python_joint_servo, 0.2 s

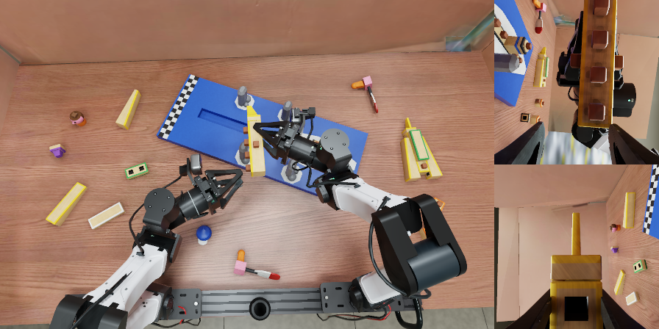R joints 18 99 40 57 -44 90, 376 -6 226, 47 88 -3, -2 -2 -100, 32. L joints -16 70 14 52 44 -90, 264 47 212, 49 -87 -5, 6 -2 100, 51. Camera 32 32 909, 36 -1 -93, -4 -100 0
right.servo_j([0.316, 1.721, 0.694, 0.986, -0.765, 1.569])
right.gripper.move(0.032)
left.servo_j([-0.276, 1.226, 0.248, 0.906, 0.771, -1.572])
left.gripper.move(0.051)

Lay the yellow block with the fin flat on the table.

right.gripper.move(0.018)
left.servo_j([-0.283, 1.218, 0.276, 0.913, 0.739, -1.567])
